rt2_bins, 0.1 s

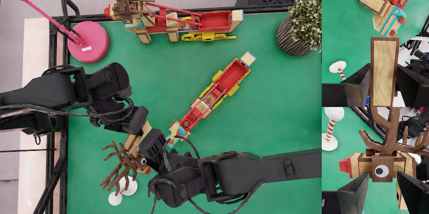R -85 100 207, 7 80 -59, 73 36 58, 38. L -22 131 201, -52 -48 -71, -7 -80 59, 31. Camera 13 -20 822, 5 13 -99, 0 -99 -13

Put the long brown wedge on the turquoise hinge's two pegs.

0 128 122 133 128 128 128 129 128 128 128 128 128 128 202
